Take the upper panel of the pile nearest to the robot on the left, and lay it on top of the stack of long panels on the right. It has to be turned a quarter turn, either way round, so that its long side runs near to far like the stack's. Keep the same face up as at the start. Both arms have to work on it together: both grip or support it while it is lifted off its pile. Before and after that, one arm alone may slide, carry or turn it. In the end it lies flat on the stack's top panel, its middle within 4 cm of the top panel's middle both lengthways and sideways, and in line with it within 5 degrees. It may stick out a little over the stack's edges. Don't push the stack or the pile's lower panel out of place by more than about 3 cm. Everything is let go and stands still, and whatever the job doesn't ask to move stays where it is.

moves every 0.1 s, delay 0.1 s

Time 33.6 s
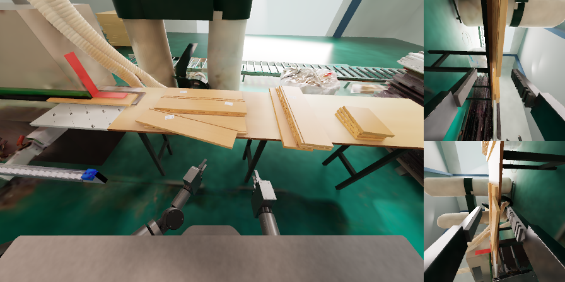C548 R548634324502517598499599483033e587621201 L492651350547501588500400501046e421629235 E500548

B516514511
B517513511
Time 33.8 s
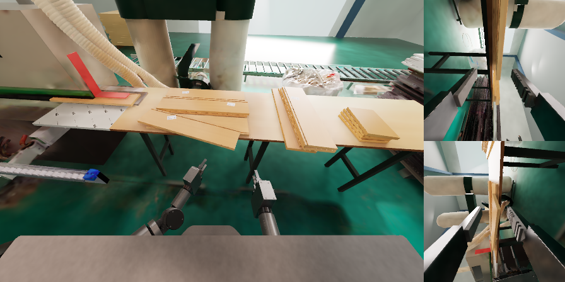C548 R548634324502517598499599483033e587621201 L492651350547501588500400501046e421629235 E500548

B517513511
B517513511
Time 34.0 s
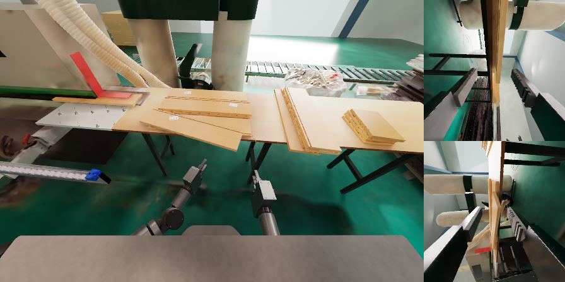C548 R548634324502517598499599483033e587621201 L492651350547501588500400501046e421629235 E500548

B516513511
B516513511
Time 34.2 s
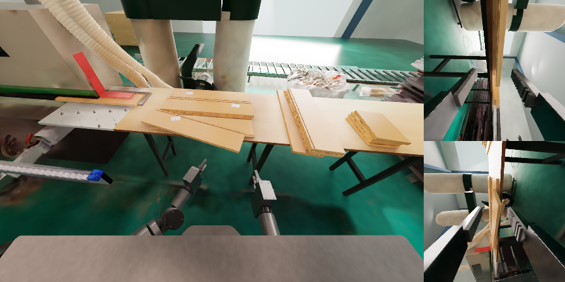C548 R548634324502517598499599483033e587621201 L492651350547501588500400501046e421629235 E500548

B516513511
B516513511
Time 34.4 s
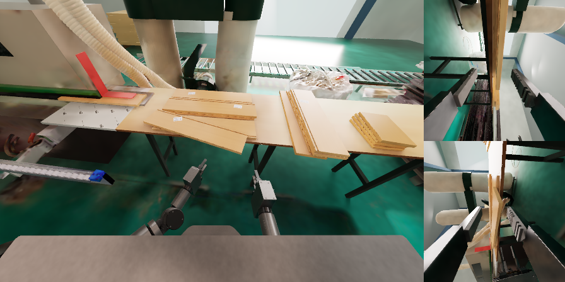C548 R548634324502517598499599483033e587621201 L492651350547501588500400501046e421629235 E500548

B516513511
B516513511
